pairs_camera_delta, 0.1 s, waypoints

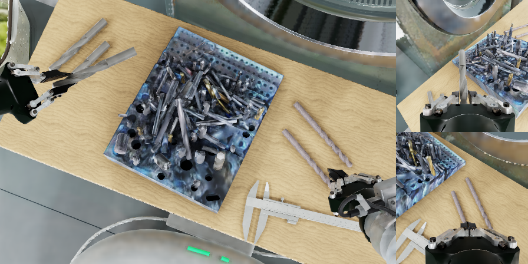R 233 69 899, -17 -30 94, 95 -32 7, 0. L -213 -86 846, 57 -27 78, 43 90 0, 16. Camera 1221, 0 -21 -98

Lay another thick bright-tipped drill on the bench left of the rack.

R: position x=-34 y=+15 z=-6 rotation rx=-2.7 ry=+1.3 rz=+3.6 | L: position x=-15 y=+13 z=+37 rotation rx=-2.7 ry=+0.4 rz=-5.7 grip=-16
